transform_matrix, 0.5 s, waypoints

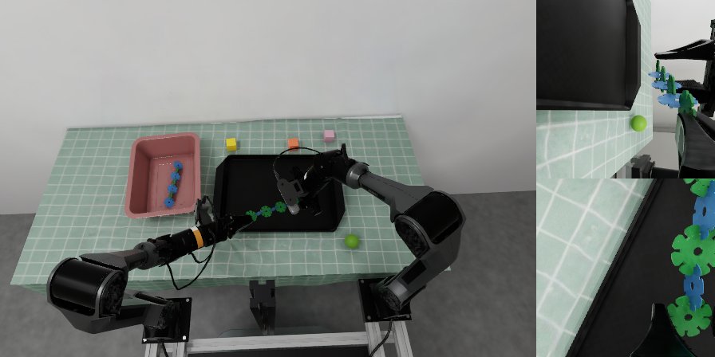R 271 -81 113, 4 30 -95, 92 35 14, 38. L 209 64 149, 39 -87 -30, 0 -33 94, 1. Camera -111 20 932, 49 -3 -87, -8 -100 -1
right matrix: -0.381 0.924 0.036 0.271 0.887 0.354 0.298 -0.081 0.263 0.145 -0.954 0.113; gripper: 0.038
left matrix: 0.919 -0.004 0.393 0.209 0.370 -0.329 -0.869 0.064 0.133 0.944 -0.301 0.149; gripper: 0.001

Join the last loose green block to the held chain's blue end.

right matrix: -0.381 0.924 0.039 0.271 0.885 0.352 0.305 -0.080 0.268 0.151 -0.951 0.113; gripper: 0.048
left gripper: 0.000
